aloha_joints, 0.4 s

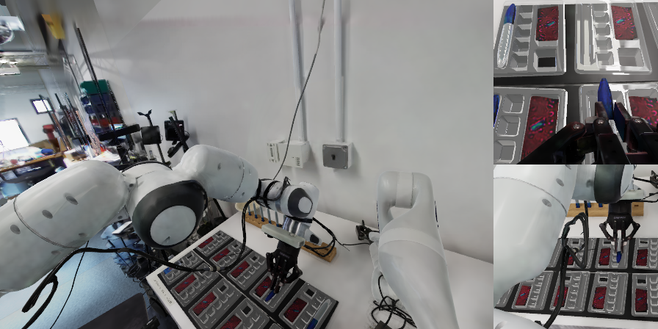R joints -4 67 8 -62 -12 85 -3, 554 -20 51, -69 -11 -72, -16 99 0, 14. Camera 290 -402 644, 50 80 -34, 81 -57 -16
[-0.069, 1.169, 0.139, -1.079, -0.205, 1.479, -0.059, 0.16]

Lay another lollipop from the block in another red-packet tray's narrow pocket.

[-0.069, 1.232, 0.134, -0.983, -0.211, 1.450, -0.084, 0.00]
